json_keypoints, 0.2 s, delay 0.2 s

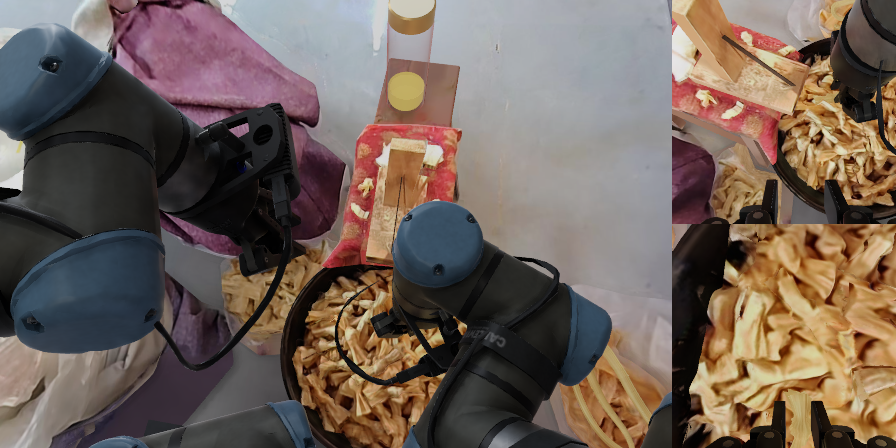R 266 -25 352, 0 -1 -100, -52 85 -1, 20. L 293 134 555, 13 -35 -93, -94 -34 0, 34. Camera 77 5 1058, 42 14 -90, 17 -98 -8
{"right": {"points": [266.2, -24.1, 472.5, 276.7, -42.4, 352.7, 255.9, -8.3, 352.3]}, "left": {"points": [277.0, 176.3, 665.8, 267.0, 124.4, 554.7, 318.1, 143.0, 554.7]}}

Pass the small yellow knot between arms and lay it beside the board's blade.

{"right": {"points": [266.1, -24.0, 461.7, 276.5, -42.6, 341.9, 255.6, -8.5, 341.5]}, "left": {"points": [277.1, 176.6, 666.0, 267.2, 124.8, 554.9, 317.9, 143.2, 554.9]}}
